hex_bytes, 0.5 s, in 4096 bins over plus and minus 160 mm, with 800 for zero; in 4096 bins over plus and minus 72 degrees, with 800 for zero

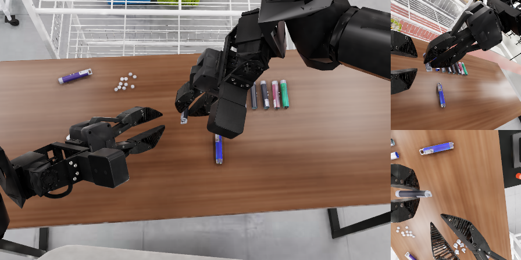R 21 775 321, -37 93 -6, -92 -35 20, 13. L -32 748 285, 70 49 52, 18 58 -80, 19. Camera 901, 5 94 34, 100 -5 0

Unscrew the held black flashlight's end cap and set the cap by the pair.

81482580E7FA7FFAD8FFF8017FE87C800800800CC5
